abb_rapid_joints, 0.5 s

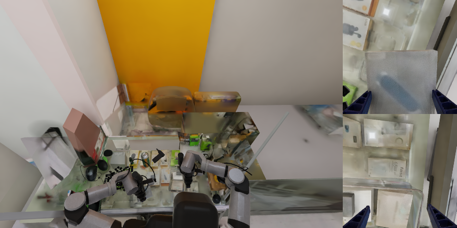R joints -100 -39 79 -89 -97 85 64, 361 -46 122, -5 -11 -99, -99 -15 6, 73. L joints -53 97 -60 -133 86 56 100, 278 251 87, 11 -23 -97, -90 -45 0, 75. Camera -43 59 1227, 70 3 -71, 6 -100 2
T_ROB_R: MoveAbsJ [-99.7,-39.2,79.3,-88.9,-97.2,85.2,63.7], vmax, fine, tool0;
T_ROB_R: g_MoveTo 73.4;
T_ROB_L: MoveAbsJ [-53.5,97.2,-60.5,-132.6,86.1,56.0,99.6], vmax, fine, tool0;
T_ROB_L: g_MoveTo 74.7;

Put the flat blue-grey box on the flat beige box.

T_ROB_R: MoveAbsJ [-95.2,-59.1,73.4,-104.3,-100.7,81.3,49.6], vmax, fine, tool0;
T_ROB_R: g_MoveTo 72.5;
T_ROB_L: MoveAbsJ [-56.2,86.7,-55.8,-133.8,79.2,66.3,76.7], vmax, fine, tool0;
T_ROB_L: g_MoveTo 62.0;
